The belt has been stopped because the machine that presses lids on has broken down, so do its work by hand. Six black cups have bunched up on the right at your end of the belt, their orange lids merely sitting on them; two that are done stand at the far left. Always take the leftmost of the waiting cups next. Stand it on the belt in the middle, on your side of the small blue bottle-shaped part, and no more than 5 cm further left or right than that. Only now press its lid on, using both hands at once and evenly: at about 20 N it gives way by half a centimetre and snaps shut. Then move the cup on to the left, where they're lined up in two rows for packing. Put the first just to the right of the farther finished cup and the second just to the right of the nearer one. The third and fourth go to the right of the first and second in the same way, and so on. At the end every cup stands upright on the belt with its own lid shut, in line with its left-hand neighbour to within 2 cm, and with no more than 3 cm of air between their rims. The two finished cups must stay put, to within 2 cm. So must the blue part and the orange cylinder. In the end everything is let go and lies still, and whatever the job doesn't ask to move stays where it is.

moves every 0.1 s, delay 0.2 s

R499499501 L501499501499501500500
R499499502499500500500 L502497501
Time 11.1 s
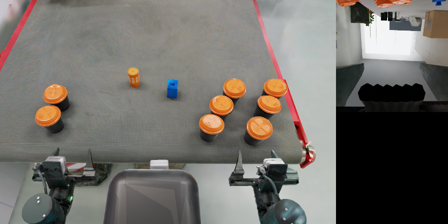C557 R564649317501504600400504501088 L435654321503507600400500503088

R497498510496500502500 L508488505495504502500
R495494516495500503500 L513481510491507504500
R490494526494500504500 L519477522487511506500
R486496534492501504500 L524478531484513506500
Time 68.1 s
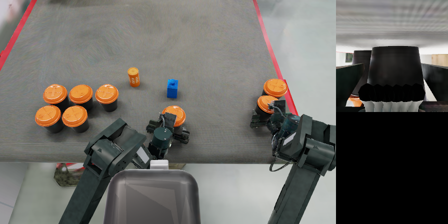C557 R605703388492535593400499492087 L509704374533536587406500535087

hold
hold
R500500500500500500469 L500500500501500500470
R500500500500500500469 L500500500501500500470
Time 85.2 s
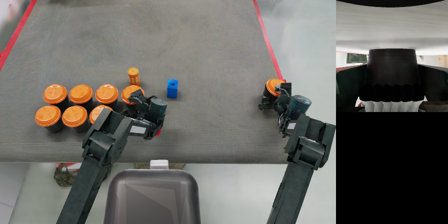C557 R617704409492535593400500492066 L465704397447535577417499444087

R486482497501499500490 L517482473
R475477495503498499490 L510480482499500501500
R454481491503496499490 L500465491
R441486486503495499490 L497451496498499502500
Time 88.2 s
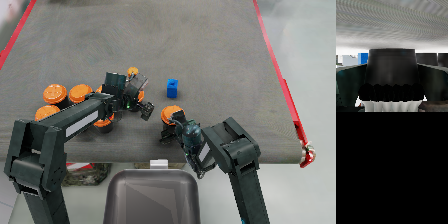C557 R507704374460535585409500458066 L480677378544572554422501563087

R502500500500500500522
R500499500500500500514
R499498500
R498498500
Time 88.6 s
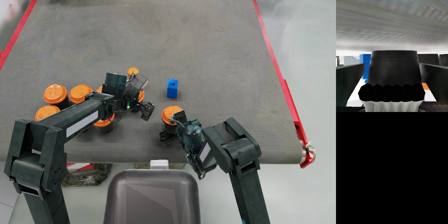C557 R508704374461536585409500458086 L480677378544572554422501563087

R498498501
R498498500
R501494496502500500500 L506501502501499500500
R503491491 L511501503501498500500
R510486478 L526502502
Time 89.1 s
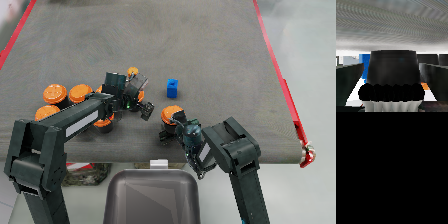C557 R508704374461536585409500458087 L480677378544572554422501563087

R516482467 L538502501
R513486472501500500500 L532502500
R509490482499500500500 L518500501500499500500
R505479490 L503499504
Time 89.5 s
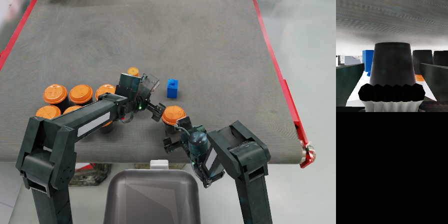C557 R512700364461536585409500458087 L492678378545571554423500563087

R503465496498500499500 L500500502
R501454500
R500455499499500499500
R501476500495497497500
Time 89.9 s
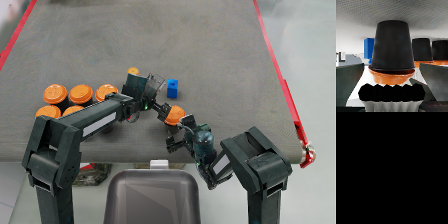C557 R513688361461536585409500458087 L494678379545571554423500564087

R502496502491494495500
R512510514480488490500
R520510526472484486500
R523505533474485486500
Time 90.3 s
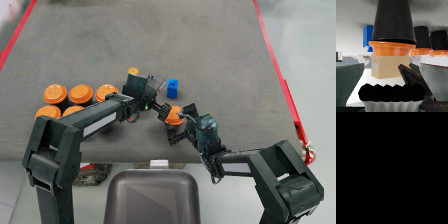C557 R514679363458543580411500454087 L494678379544571554422500563087

R520507530477486486500 L500500500
R512510519486491491500 L500502501
R506509510495496496500 L501505502501500500500
R500515503 L500511502
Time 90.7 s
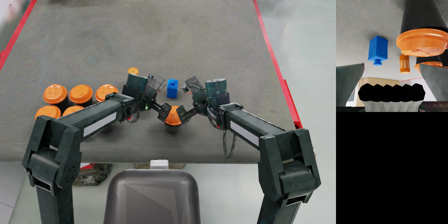C557 R522677378457568559419501441087 L494678379544572555422500563087

R500518502 L500516501
R502518498498499499500 L497517498499500501500
R503516494496499498500 L495515495497500503500
R507523487492500496500 L489522488494500507500
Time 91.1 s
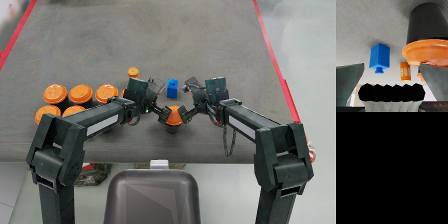C557 R523683379458571556420501439087 L494683379544572554422500562087

R511534480488501493500 L484534481490500510500
R514541476485501492500 L481542476487500512500
R516548471483501491500 L478549471484500514500
R515544474485501491500 L479544475486500513500
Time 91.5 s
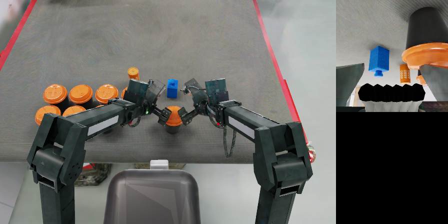C557 R523684379458572555421500439087 L494684378544572554422500563087

R514541475486501491500 L480542475486500512500
R514541475485501491500 L480542475487500512500
R514541475485501491500 L480542475487499512500
R514541475486502491500 L480541475487499513500
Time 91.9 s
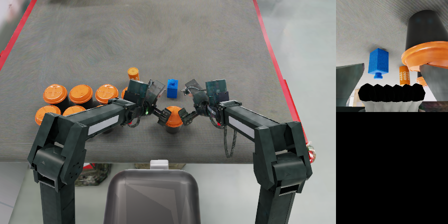C557 R523685378457572554421499439087 L494685378544573553422501563087

R514541475486502490500 L479542475487499513500
R514541475486502490500 L479542475487499513500
R514541475485502490500 L479542475487499513500
R514541475485502490500 L480542475487499513500
